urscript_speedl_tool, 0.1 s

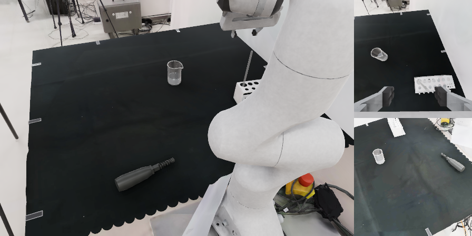R 258 434 878, -2 96 28, 99 -3 17, 66. Camera 750, 2 71 71, 100 -2 0

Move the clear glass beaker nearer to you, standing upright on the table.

speedl(in_tool([0.162, -0.208, 0.109, 0.07, -0.28, -0.56]), a=5)
rq_move(33)
